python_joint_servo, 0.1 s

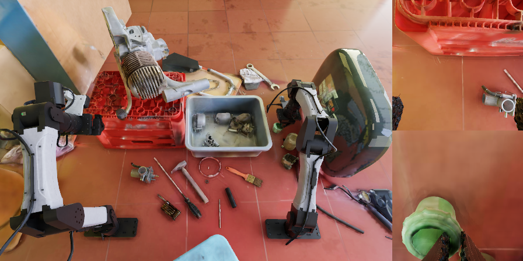R joints -7 142 128 -79 -1 -7, 467 -401 45, -4 3 -100, 0 -100 -3, 12. L joints 12 77 99 -84 7 10, 274 390 316, 48 -3 -88, 0 -100 3, 94. Camera -142 7 937, 54 2 -84, 1 -100 -1
right.servo_j([-0.119, 2.480, 2.239, -1.371, -0.022, -0.127])
right.gripper.move(0.012)
left.servo_j([0.205, 1.336, 1.721, -1.468, 0.126, 0.170])
left.gripper.move(0.094)

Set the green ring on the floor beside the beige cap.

right.servo_j([-0.120, 2.485, 2.248, -1.380, -0.003, -0.126])
right.gripper.move(0.029)
